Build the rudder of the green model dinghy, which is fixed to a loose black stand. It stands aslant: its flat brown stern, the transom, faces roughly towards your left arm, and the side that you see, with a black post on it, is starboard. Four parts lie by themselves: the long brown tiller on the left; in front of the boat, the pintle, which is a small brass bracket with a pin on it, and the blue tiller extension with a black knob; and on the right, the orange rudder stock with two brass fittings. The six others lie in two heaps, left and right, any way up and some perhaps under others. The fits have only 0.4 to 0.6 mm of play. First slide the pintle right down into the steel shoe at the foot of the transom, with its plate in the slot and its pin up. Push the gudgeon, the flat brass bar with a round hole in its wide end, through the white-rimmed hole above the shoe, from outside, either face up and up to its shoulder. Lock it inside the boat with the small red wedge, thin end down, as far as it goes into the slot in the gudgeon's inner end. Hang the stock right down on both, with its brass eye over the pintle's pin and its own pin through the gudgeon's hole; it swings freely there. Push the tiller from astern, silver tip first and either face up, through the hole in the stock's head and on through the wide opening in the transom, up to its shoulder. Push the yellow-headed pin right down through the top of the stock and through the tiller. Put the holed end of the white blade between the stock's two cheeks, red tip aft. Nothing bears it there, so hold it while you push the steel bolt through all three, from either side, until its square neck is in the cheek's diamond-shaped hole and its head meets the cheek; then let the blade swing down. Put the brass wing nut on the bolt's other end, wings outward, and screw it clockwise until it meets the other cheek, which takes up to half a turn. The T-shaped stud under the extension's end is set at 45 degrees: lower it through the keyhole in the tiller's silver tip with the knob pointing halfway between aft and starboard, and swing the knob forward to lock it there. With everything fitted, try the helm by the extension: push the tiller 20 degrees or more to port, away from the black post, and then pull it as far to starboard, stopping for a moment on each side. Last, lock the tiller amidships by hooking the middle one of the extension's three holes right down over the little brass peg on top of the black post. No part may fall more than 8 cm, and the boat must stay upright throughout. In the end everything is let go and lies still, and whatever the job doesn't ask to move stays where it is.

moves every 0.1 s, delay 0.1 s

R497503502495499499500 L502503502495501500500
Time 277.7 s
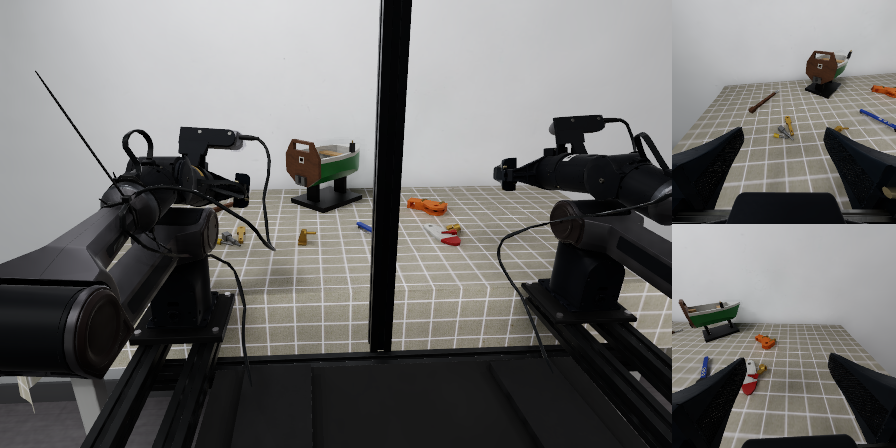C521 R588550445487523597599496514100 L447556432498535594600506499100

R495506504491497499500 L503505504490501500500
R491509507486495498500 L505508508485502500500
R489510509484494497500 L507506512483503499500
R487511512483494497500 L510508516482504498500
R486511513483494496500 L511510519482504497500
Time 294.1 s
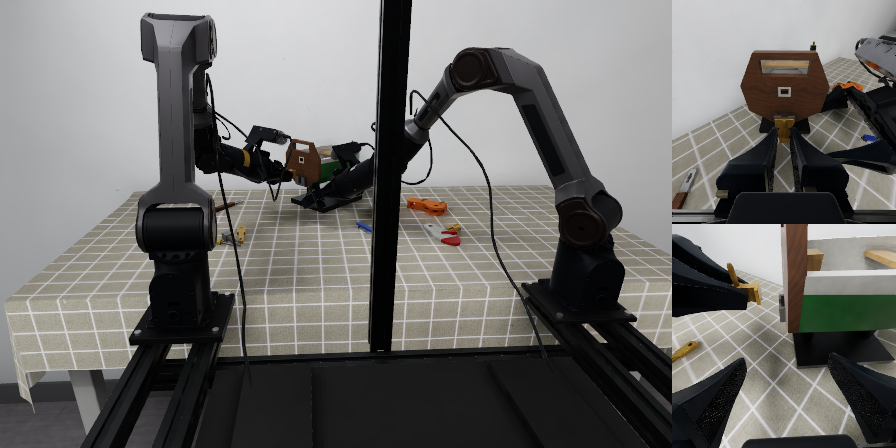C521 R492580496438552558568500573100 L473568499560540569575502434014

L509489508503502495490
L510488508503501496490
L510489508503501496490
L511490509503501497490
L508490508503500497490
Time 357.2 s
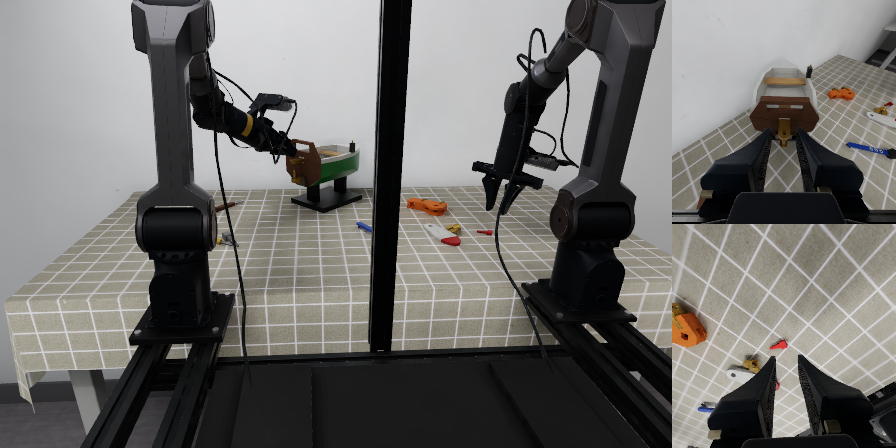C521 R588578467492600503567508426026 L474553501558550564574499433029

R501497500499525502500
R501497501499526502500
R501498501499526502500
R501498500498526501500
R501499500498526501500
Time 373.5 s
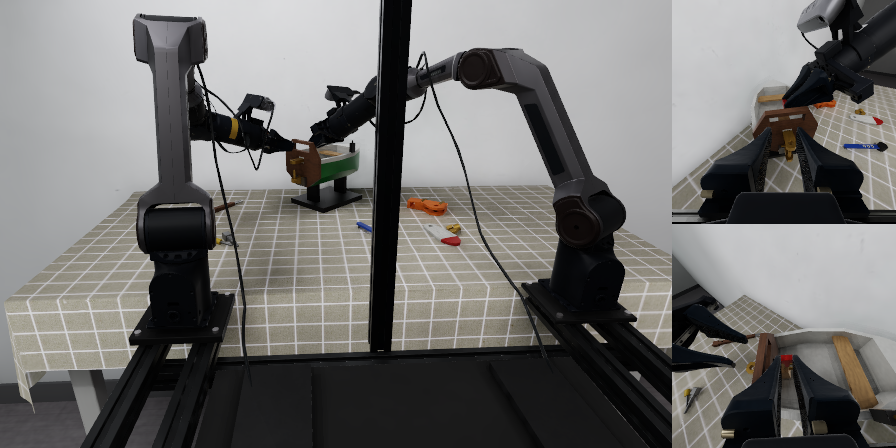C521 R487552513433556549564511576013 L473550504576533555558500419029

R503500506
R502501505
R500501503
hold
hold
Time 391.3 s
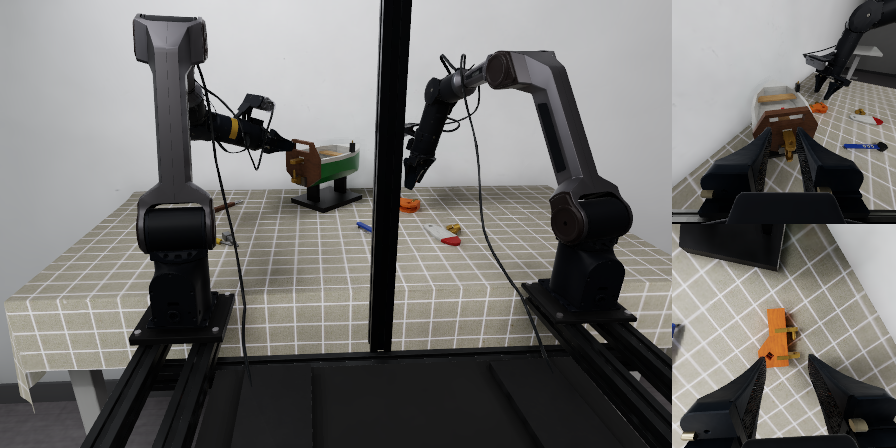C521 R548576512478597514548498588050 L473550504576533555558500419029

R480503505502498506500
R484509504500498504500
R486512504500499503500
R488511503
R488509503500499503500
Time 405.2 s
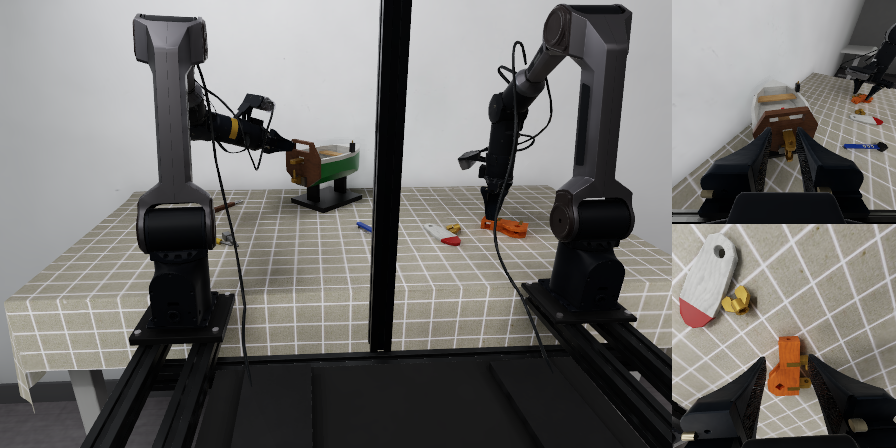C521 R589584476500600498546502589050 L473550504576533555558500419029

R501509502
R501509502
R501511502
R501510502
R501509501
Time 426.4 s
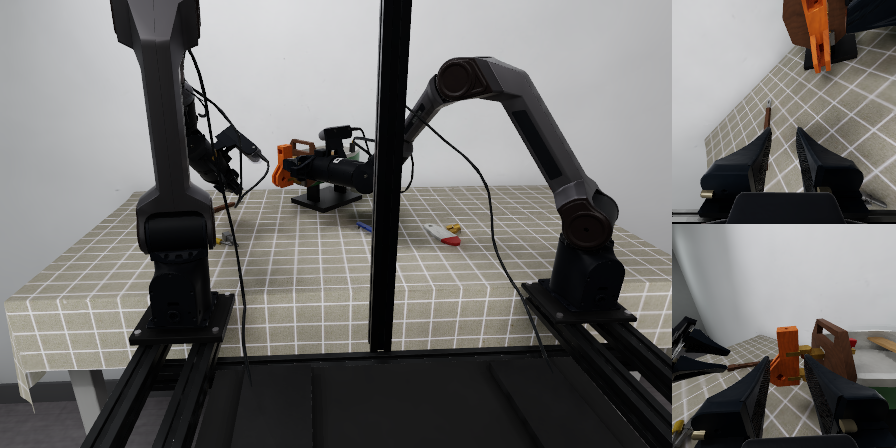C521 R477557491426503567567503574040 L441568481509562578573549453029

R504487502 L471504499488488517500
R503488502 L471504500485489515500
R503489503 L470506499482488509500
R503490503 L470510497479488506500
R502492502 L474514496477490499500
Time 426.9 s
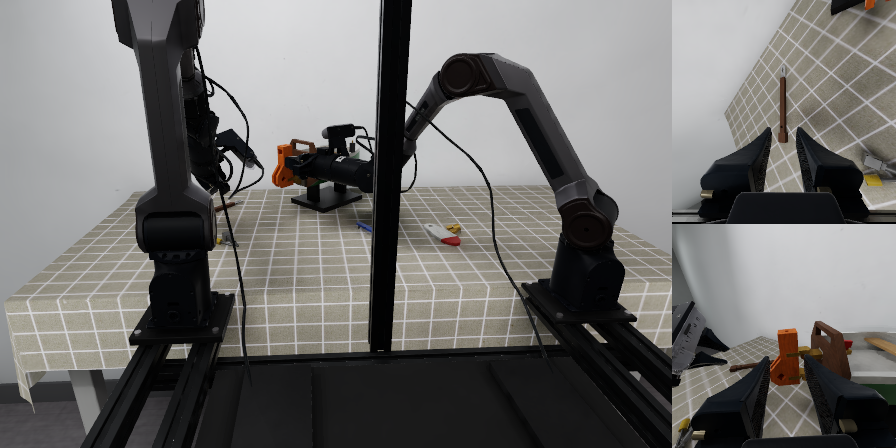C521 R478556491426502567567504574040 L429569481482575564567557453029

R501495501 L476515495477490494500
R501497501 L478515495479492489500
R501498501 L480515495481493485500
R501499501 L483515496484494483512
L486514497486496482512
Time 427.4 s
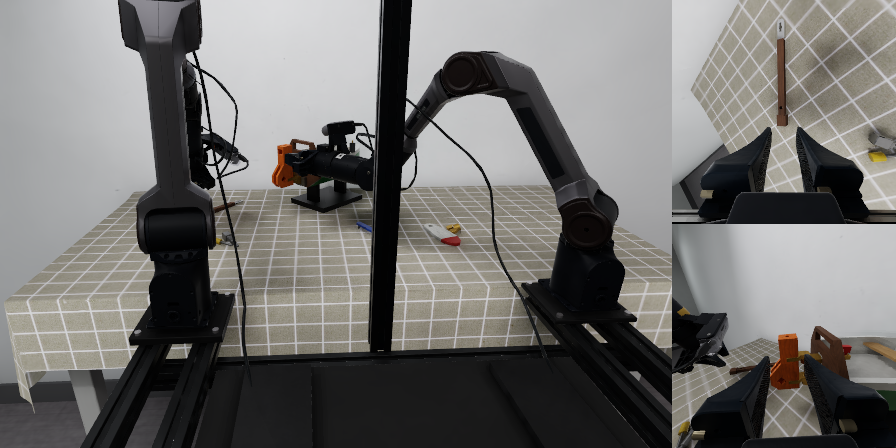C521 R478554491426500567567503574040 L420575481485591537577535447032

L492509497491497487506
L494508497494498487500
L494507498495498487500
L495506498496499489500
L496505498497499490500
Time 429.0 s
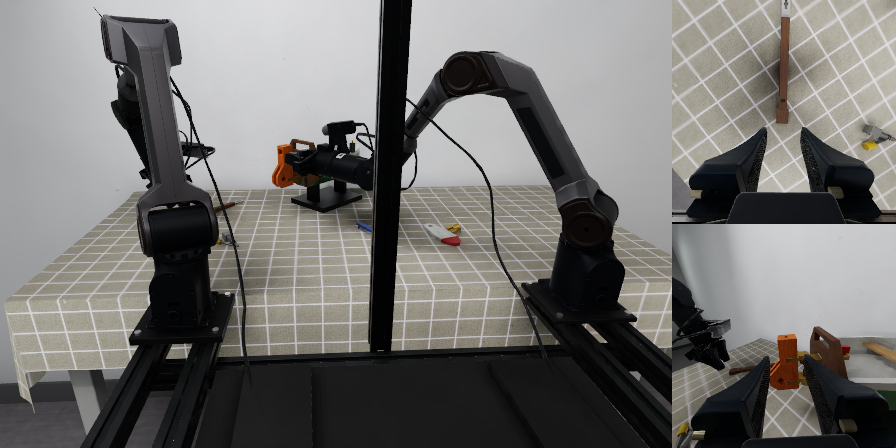C521 R478554491426500567567503574040 L412581481517596524585497448040

hold
hold
hold
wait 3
L501506502500501500500
L503512504500502500500
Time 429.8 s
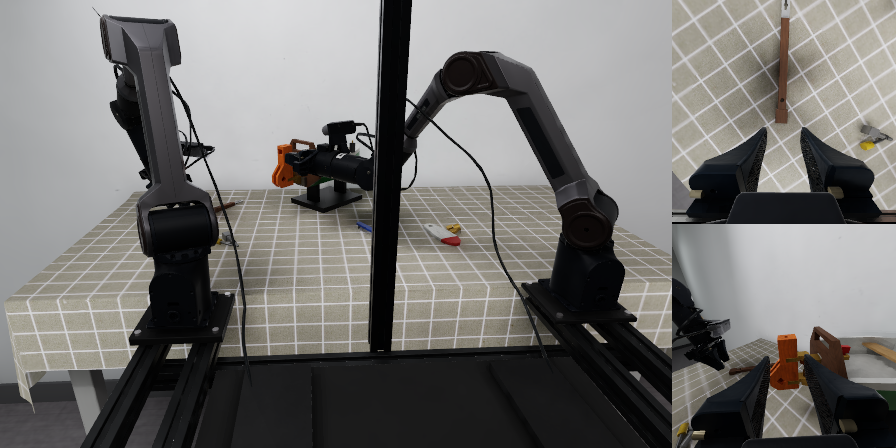C521 R478554491426500567567503574041 L413581481518595524586496448040

L503517506
L502519508501502500500
L501517508
L501511507
L502509506
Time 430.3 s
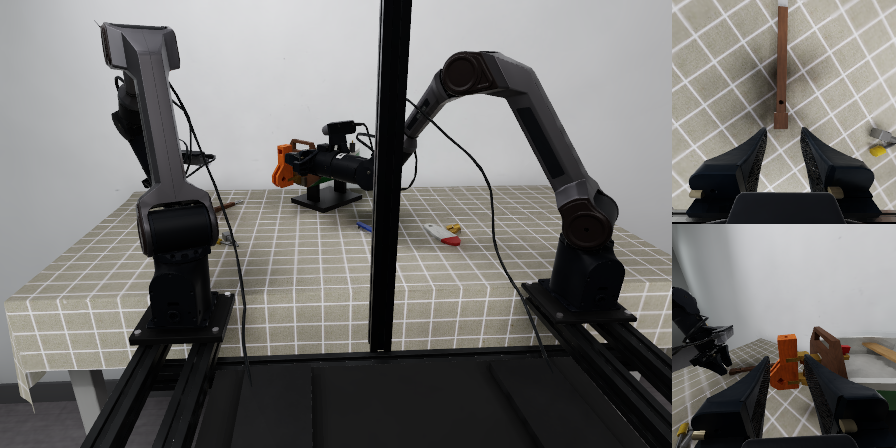C521 R478554491426500567567503574041 L413587482521595523584495447040

L502509506
L502511506
L502510505
L502510504
L502510503
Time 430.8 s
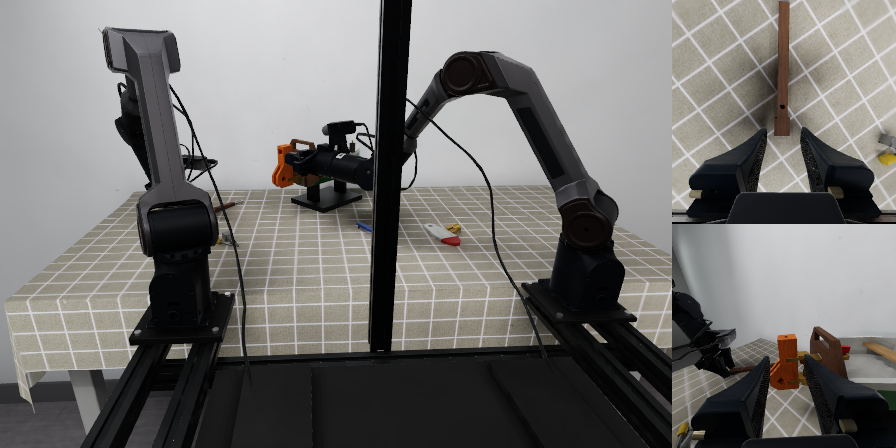C521 R478554491426500567567503574041 L414590483520595523584495447040

L501508502
L501506501
L502505501
L502504501
L502504501
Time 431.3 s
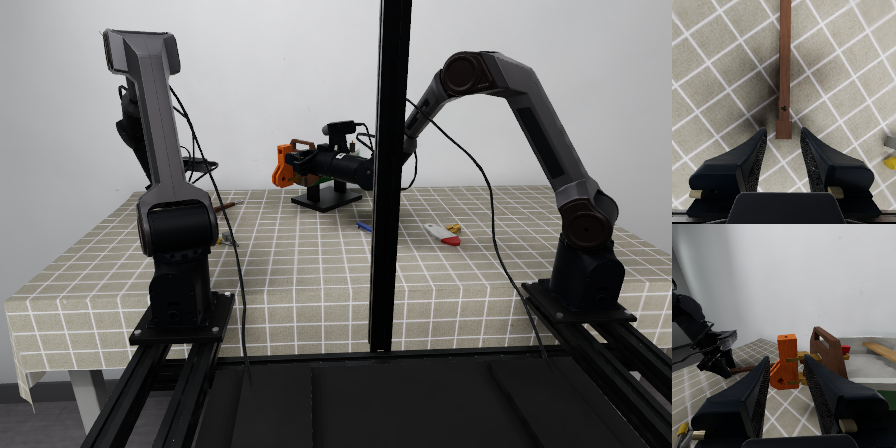C521 R478554491426500567567503574041 L414591484520595524584496446040

L501504500
L501503500
hold
hold
L500501500500501501460
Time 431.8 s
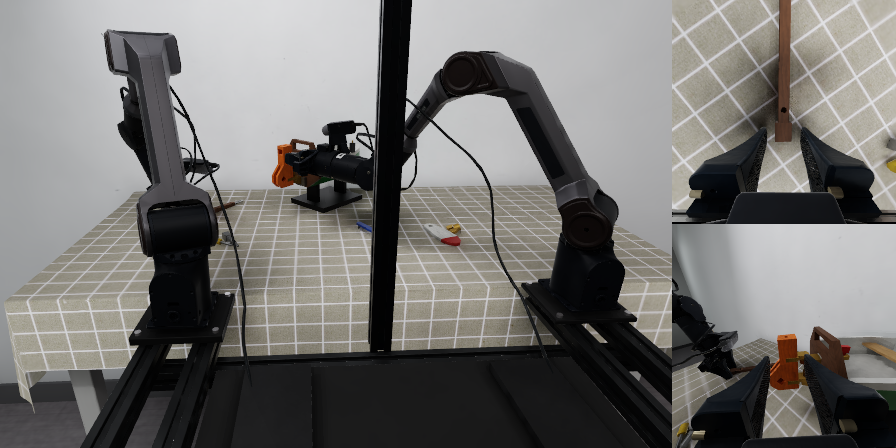C521 R478554491426500567567503574041 L414591484520595524584496446040

L500501499500501501460
L501501499499501500476
L501500499499500500483
L501500498499500500483
L501500499500501500483
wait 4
R497506496498497497500 L500494498
R494513492497495494500 L499488497499499500490
R490521486494492490500 L502482492499500499490
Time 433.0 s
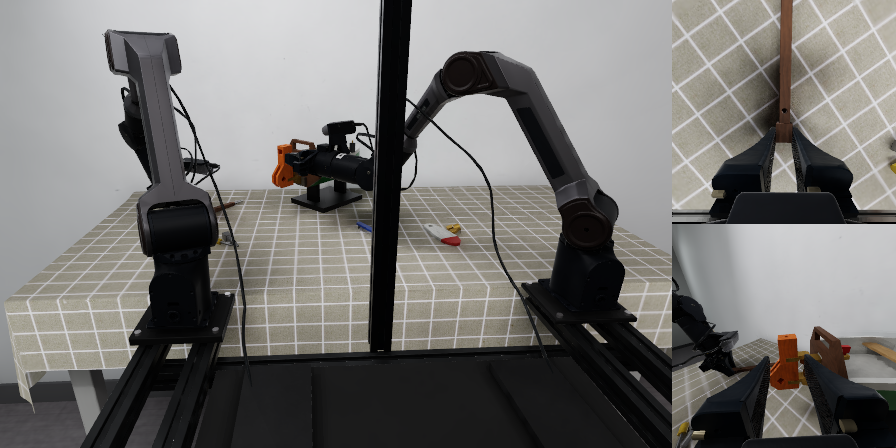C521 R477554490426501567567502574041 L414591484519595524584497446018

R488528481492490487500 L504475488499501499490
R488529480491489487500 L508469483500503499490
R489529481491490488500 L511465478500503499490
R491523484492491490500 L511468479500503499490
R492519487494493491500 L511468478501504499490
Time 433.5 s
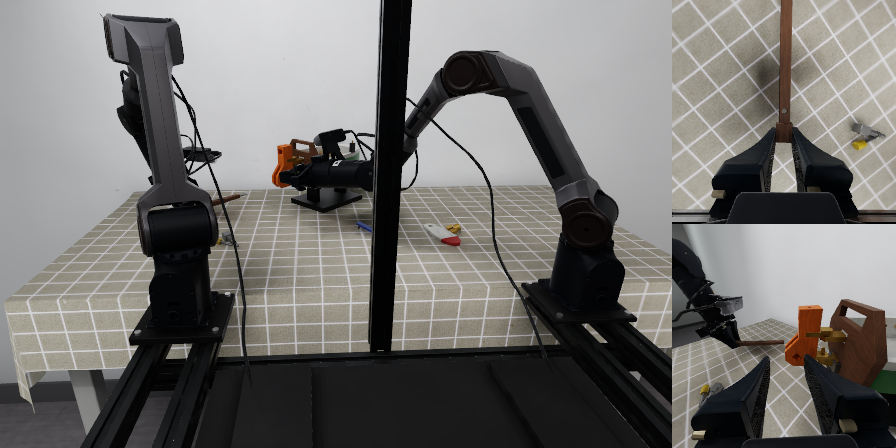C521 R474564484420518557558500582041 L418583478522595521582494443018

R493515489495494492500 L511467476501504500490
R493513491495495493500 L511465473501504500490
R494509493496496495500 L507473481
R496505496498498497500 L507474481502503500490
R497502498 L509471478503503501490
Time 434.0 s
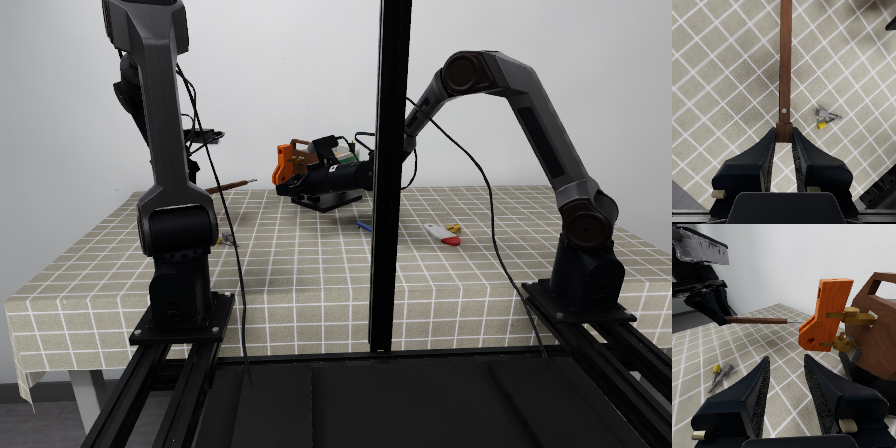C521 R472569481418528550552501585041 L424571469524595520578493438018

R497501499 L511467474503504501490
R498501499 L507474481503503501490
R498501500 L507476484502503501490
L508478485503502502490
L509478485503502502490
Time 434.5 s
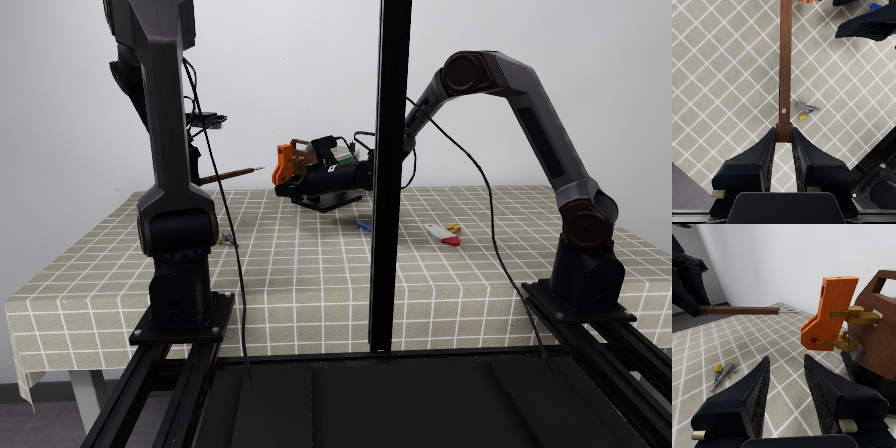C521 R472569480418529549552501586041 L429562460524595521575496434018

L508480487503502502490
L504485492
L505488497
L507490501
L508491503
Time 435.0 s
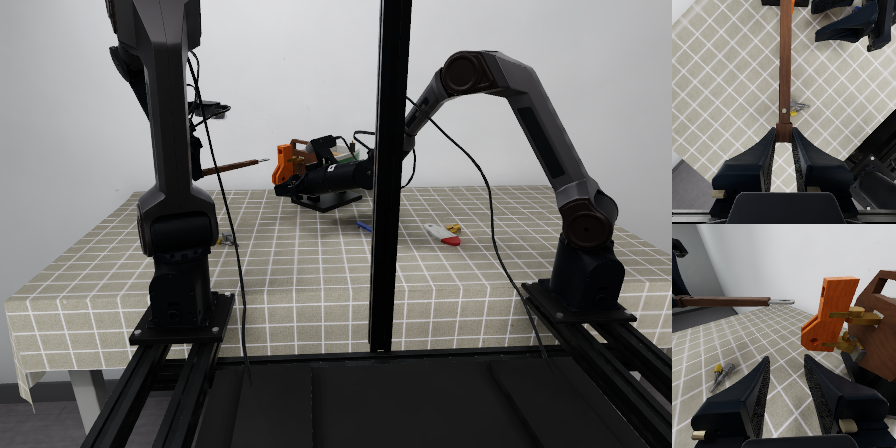C521 R472569480418530549552501586041 L432557456524595523573498432018

L505491503
L504492505
L503492507
L504492509
L501492509503499501490
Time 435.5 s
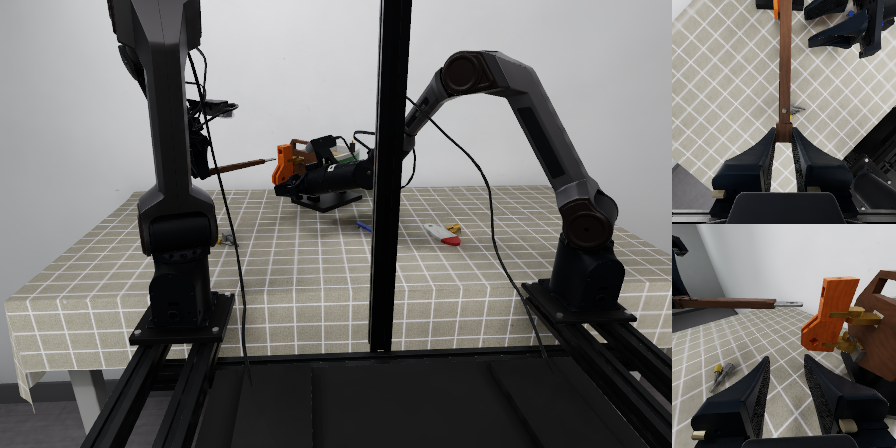C521 R472569480418530549552501586041 L436556457524595521573497431018

L499493508503499501490
L497493507503499501490
L496493507503499501490
L496493507503499501490
L496493507503499501490
L497495505
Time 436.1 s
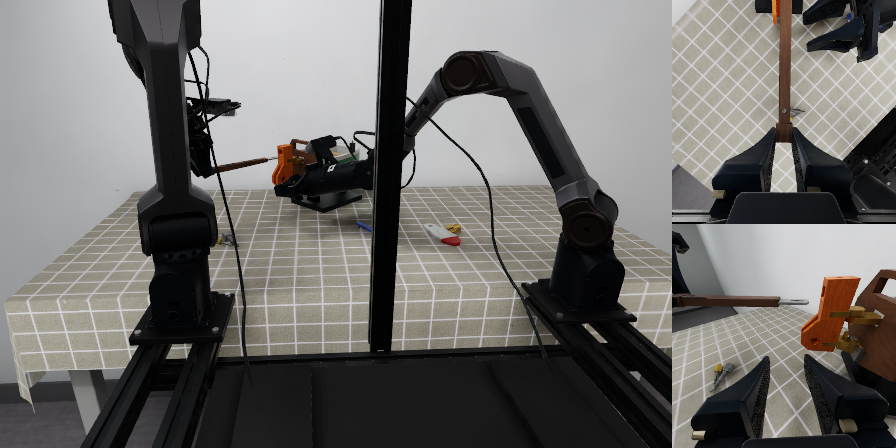C521 R472569480418530549552501586041 L436555458524595522572498431018

L498497503
L498498502
L499498501
hold
hold
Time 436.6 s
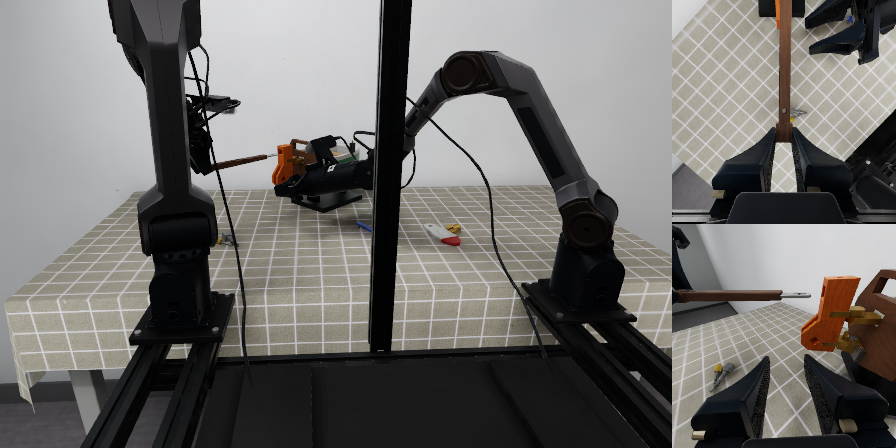C521 R472569480418530549552501586041 L436554459523594523572499431018

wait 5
L502500501501499501490
L504499502503498503490
L506499502503497504490
L507500501503498504490
L505502500501499503490
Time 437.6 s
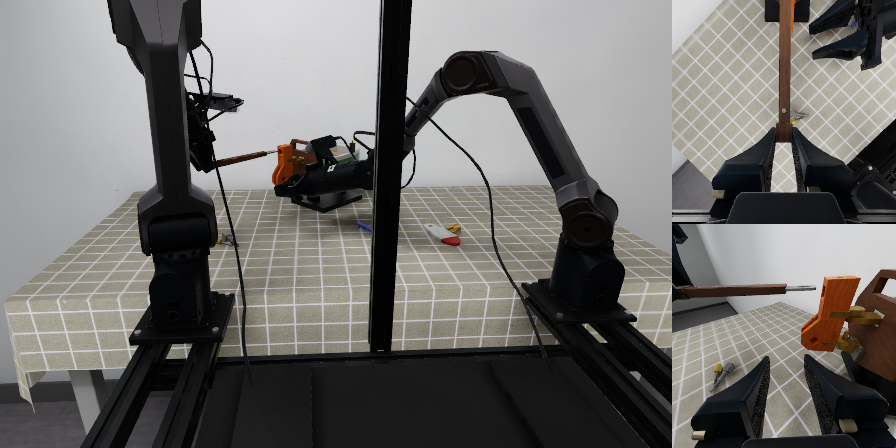C521 R472569480418530549552501586041 L437553460521594527574502433018

L503503500
L503503500
L503503501
L504503502
L504503503
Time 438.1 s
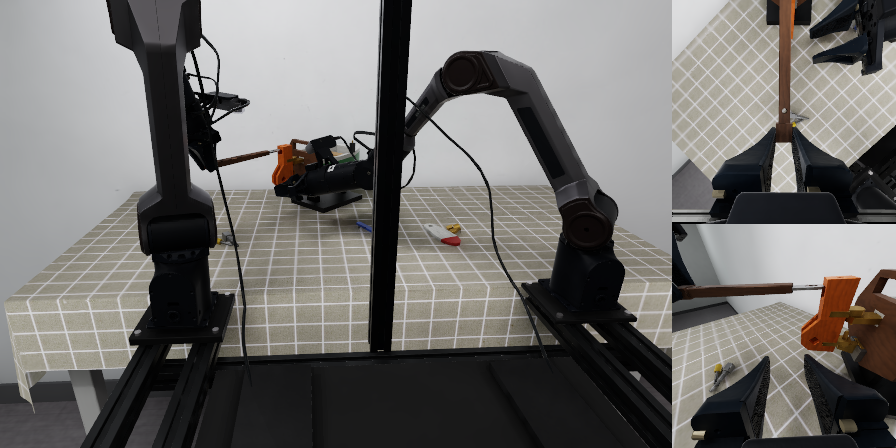C521 R472569480418530549552501586041 L438553461519594528575504434018

L505503505
L506503507
L505502508
L505502508
L504502508
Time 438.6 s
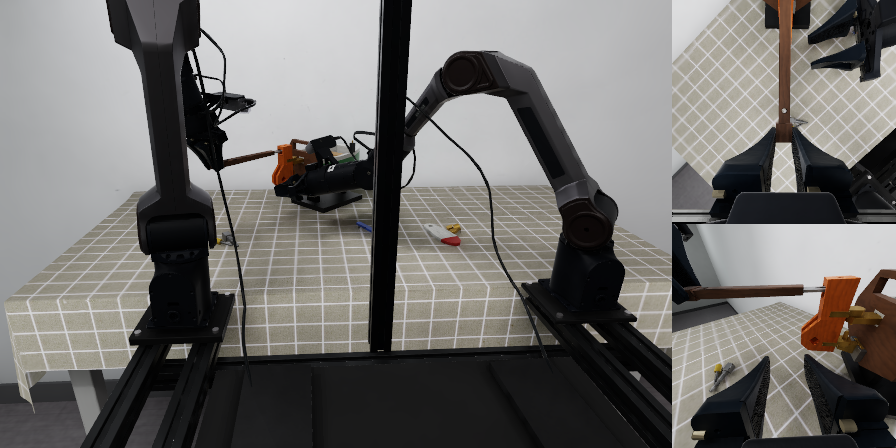C521 R472569480418530549552501586041 L441554463519594528575504434018

L505502507
L505502507
L503502505
L501502504
L499502502
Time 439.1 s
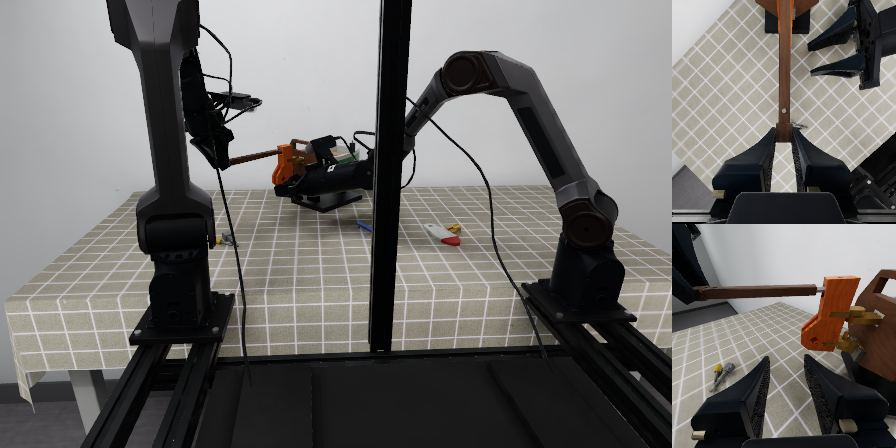C521 R472569480418530549552501586041 L443554465519594528575504434018

L499502501
L499502501
L499502501
L499501501
hold
hold
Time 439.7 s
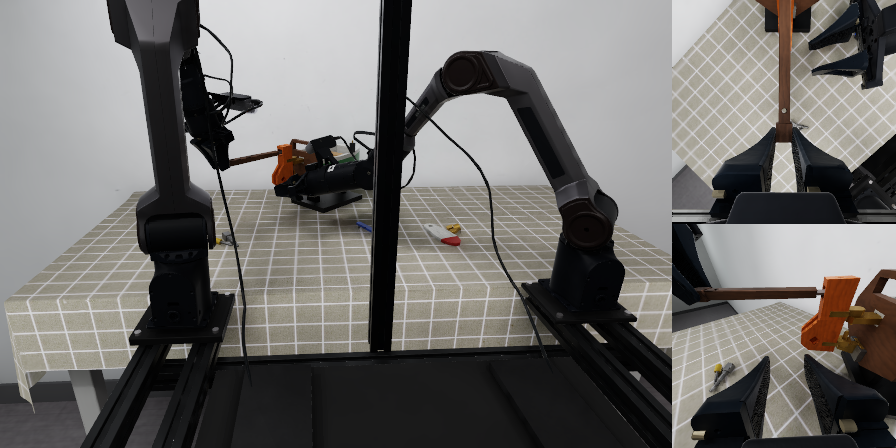C521 R472569480418530549552501586041 L443554465518594527575504434018

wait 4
L501500503501501500490
L501499506500503500490
L501499506
L502500504
L502500501
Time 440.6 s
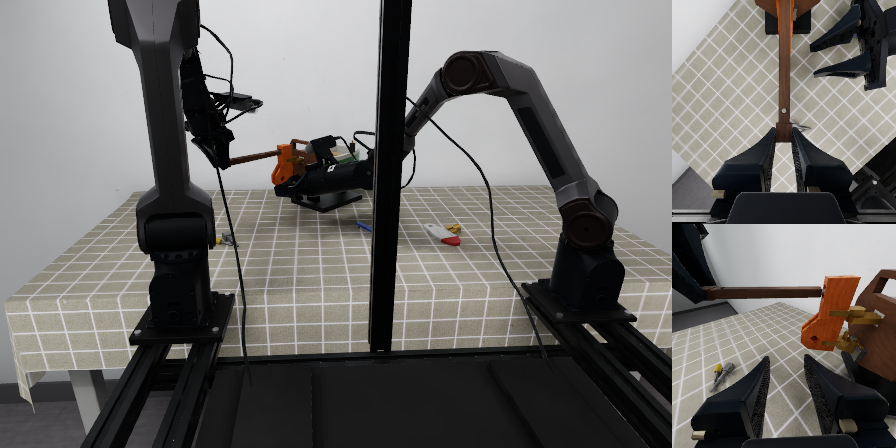C521 R472569480418530549552501586041 L443554467518594527573505432018

hold
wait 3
L502499499
L502499500
L502499500
L502499501
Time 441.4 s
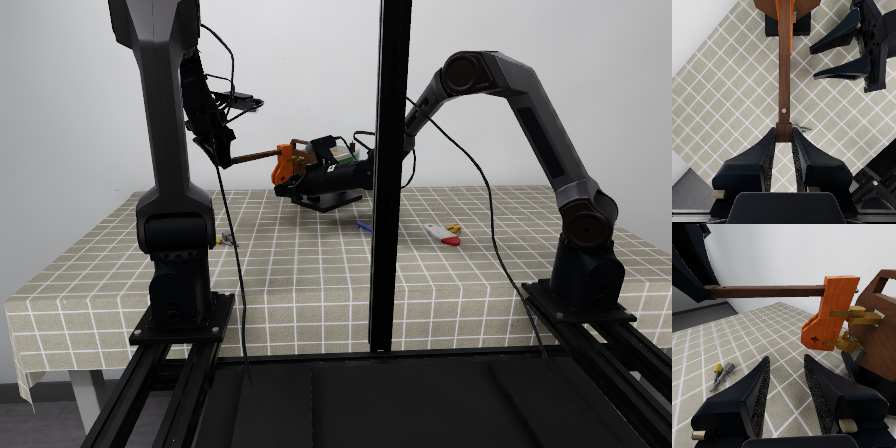C521 R472569480418530549552501586041 L443554468519594527573505432018

L502500501
L502500500
L502500499
L500499499500499500490
L499499500
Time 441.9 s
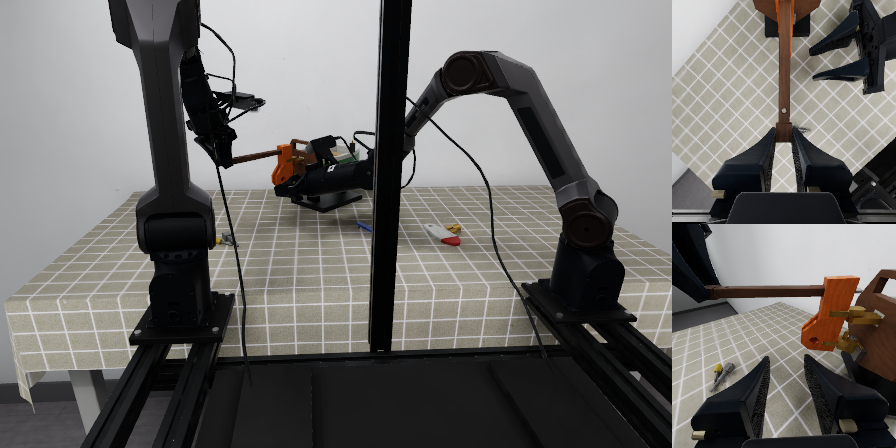C521 R472569480418530549552501586041 L444554468519594527573505432018

hold
L498499501
L500500501
L501500500
L502500501
L502500503
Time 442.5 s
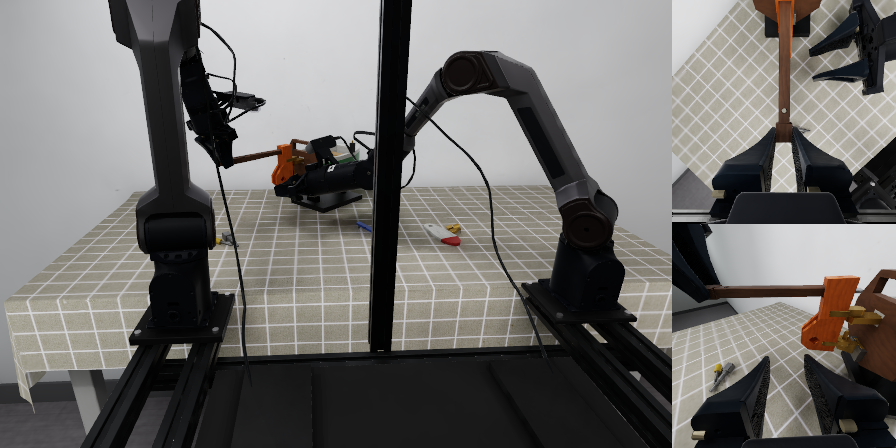C521 R472569480418530549552501586041 L444554468519594527573505432018

L501500502
hold
hold
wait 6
L502500504500501500509
L505500507
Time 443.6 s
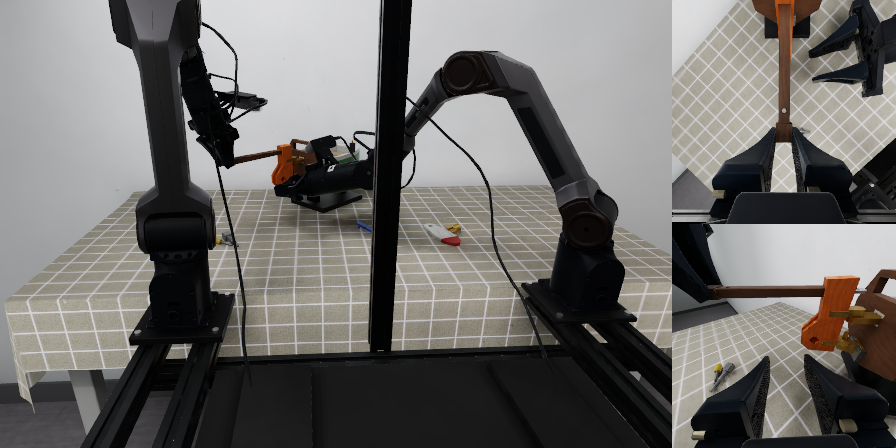C521 R472569480418530549552501586041 L445554469519595527574505432018

L508500510
L510501511
L511501512
L511500512
L511499512
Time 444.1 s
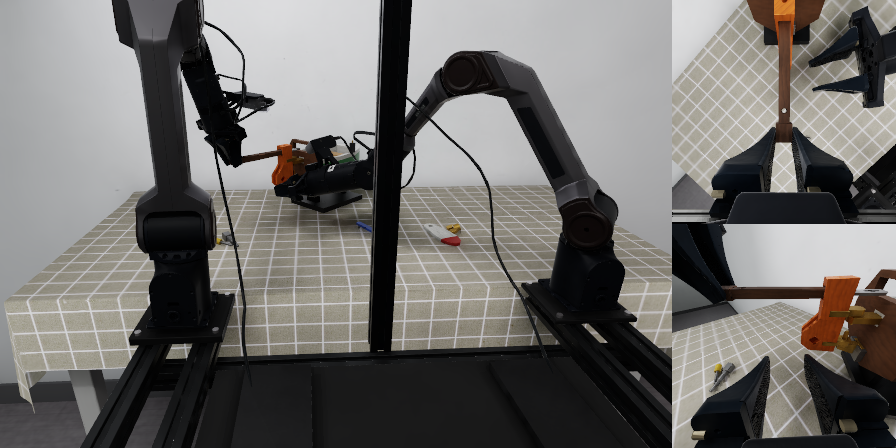C521 R472569480418530549552501586041 L448554473519595526573505432019

L511499512
L511499512
L511500512
L511500512501499500500
L511499512
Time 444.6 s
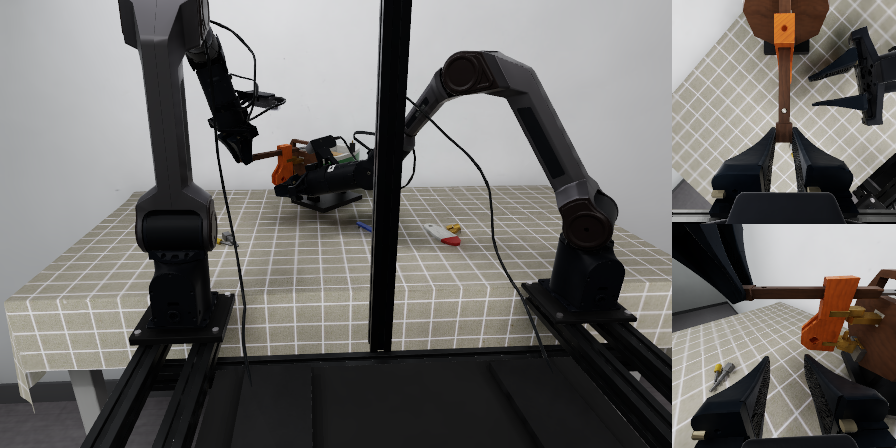C521 R472569480418530549552501586041 L453554478519595526573505432019

L511499512
L511499511
L507499508
L506499507
L505499506
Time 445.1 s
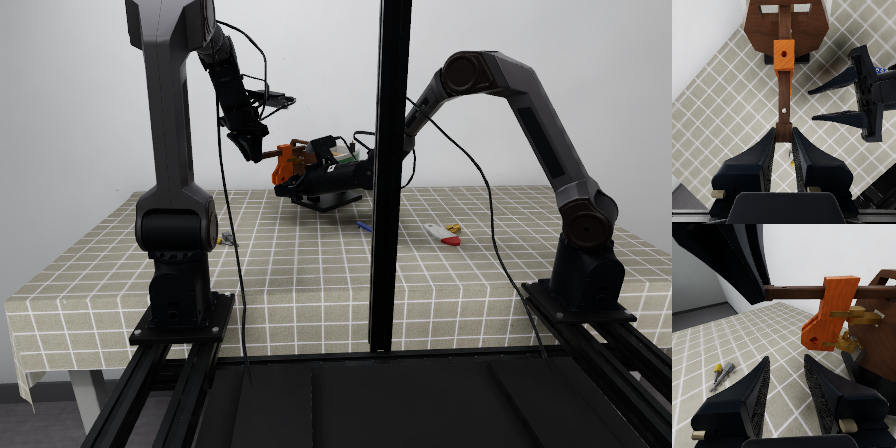C521 R472569480418530549552501586041 L457554482518595527573505432019

L506499507
L505500506
L505500505
L505500506
L505500505
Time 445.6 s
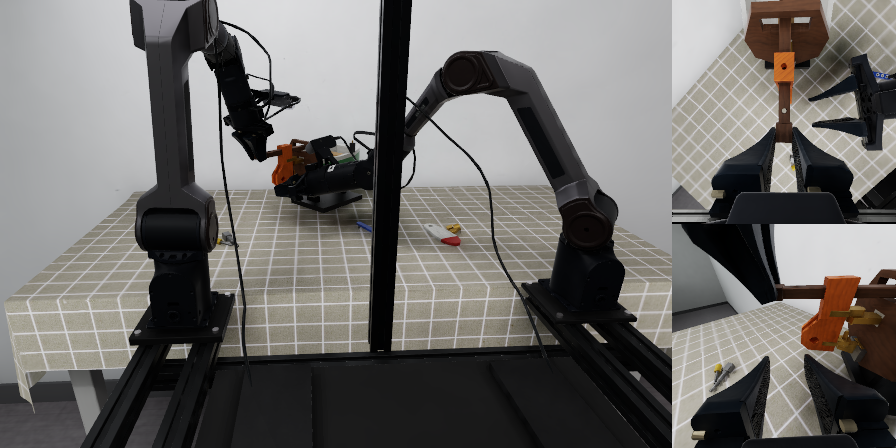C521 R472569480418530549552501586041 L459554485518594527573506432019

L504500504
L502500502
hold
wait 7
L502499502499500499500
L504498504497500498500
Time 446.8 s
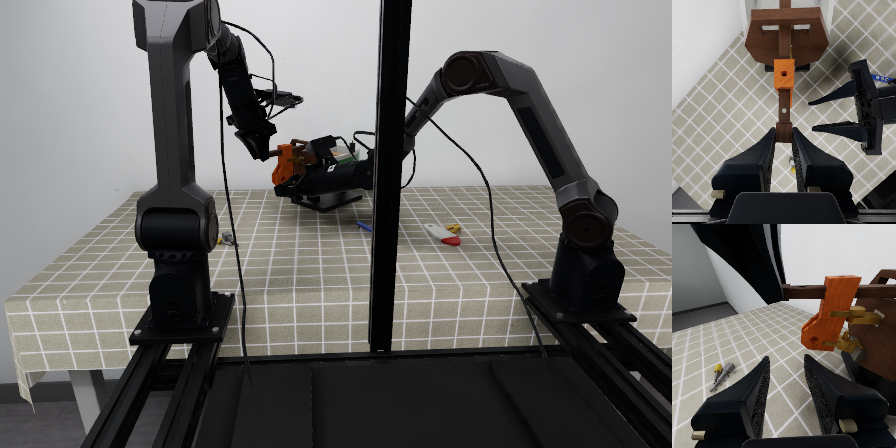C521 R472569480418530549552501586041 L460554486518595527573505432019

L506498506497500498500
L507498507
L508498507
L508498508
L508498508
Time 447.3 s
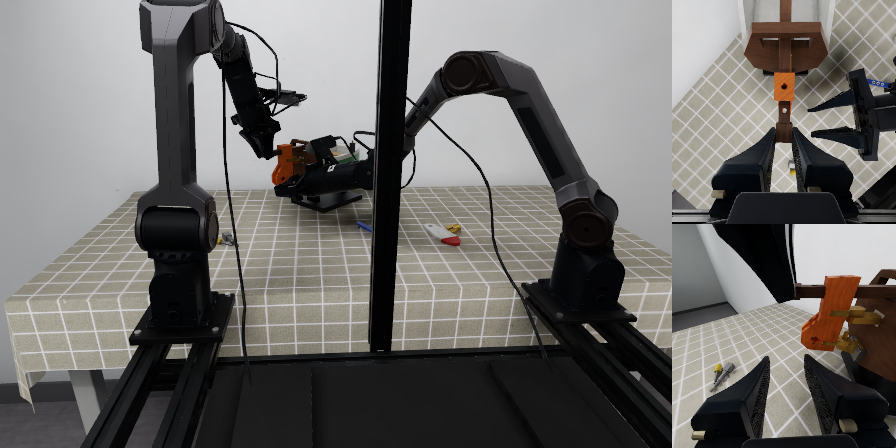C521 R472569480418530549552501586041 L463554489519595524573502432019

L508498508
L505498505
L504498504
L504498504
L503498503
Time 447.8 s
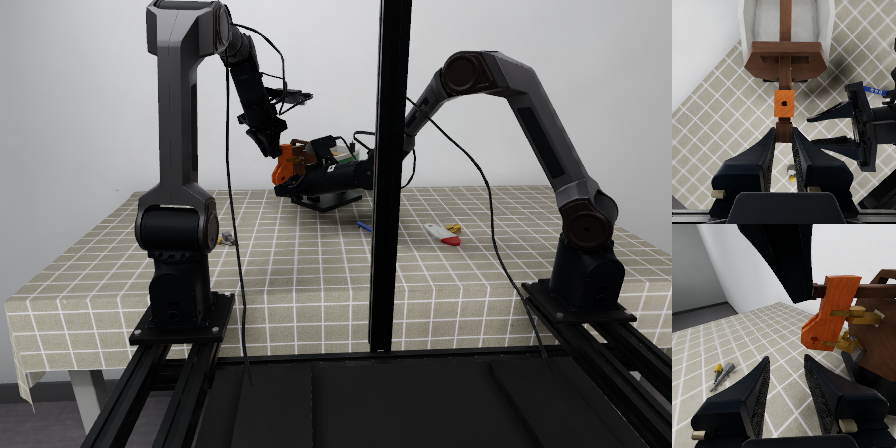C521 R472569480418530549552501586041 L466554492520595524574502432019

L502498503
L502498503
L502498503
L502498502
L501498502
